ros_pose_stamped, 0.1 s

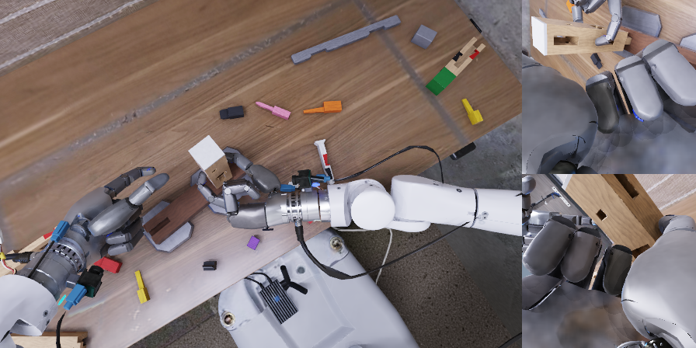R 557 -4 162, 98 17 1, 17 -98 -4, 40, tips -24 -140 237, -22 -186 237, -4 -138 138, 19 -142 130, 32 -145 124. L 552 85 248, -15 -94 -30, 46 20 -86, 94, tips -62 117 230, -64 226 227, -18 138 131, 4 142 127, 22 145 123. Camera 386 2 768, 18 -11 -98, -54 -84 0
right_pose: {position: {x: 0.5573, y: -0.0038, z: 0.1617}, orientation: {x: -0.702, y: -0.048, z: -0.706, w: 0.075}}
right_gripper: {position: 0.0395}
right_thumb: {thumb_x: -0.0240, thumb_y: -0.1396, thumb_z: 0.2375}
right_index: {index_x: -0.0218, index_y: -0.1856, index_z: 0.2375}
right_middle: {middle_x: -0.0040, middle_y: -0.1381, middle_z: 0.1384}
right_ring: {ring_x: 0.0186, ring_y: -0.1419, ring_z: 0.1300}
right_little: {little_x: 0.0325, little_y: -0.1451, little_z: 0.1239}
left_pose: {position: {x: 0.5523, y: 0.0853, z: 0.2482}, orientation: {x: 0.236, y: 0.770, z: -0.587, w: 0.083}}
left_gripper: {position: 0.0940}
left_thumb: {thumb_x: -0.0623, thumb_y: 0.1171, thumb_z: 0.2303}
left_index: {index_x: -0.0641, index_y: 0.2258, index_z: 0.2269}
left_middle: {middle_x: -0.0184, middle_y: 0.1383, middle_z: 0.1306}
left_ring: {ring_x: 0.0043, ring_y: 0.1419, ring_z: 0.1270}
left_little: {little_x: 0.0224, little_y: 0.1446, little_z: 0.1232}

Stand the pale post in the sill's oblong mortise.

right_pose: {position: {x: 0.5567, y: -0.0045, z: 0.1518}, orientation: {x: -0.705, y: -0.049, z: -0.704, w: 0.072}}
right_gripper: {position: 0.0000}
right_thumb: {thumb_x: -0.0239, thumb_y: -0.1390, thumb_z: 0.2377}
right_index: {index_x: -0.0215, index_y: -0.1850, index_z: 0.2373}
left_pose: {position: {x: 0.5522, y: 0.0852, z: 0.2481}, orientation: {x: 0.237, y: 0.771, z: -0.586, w: 0.084}}
left_little: {little_x: 0.0223, little_y: 0.1447, little_z: 0.1231}
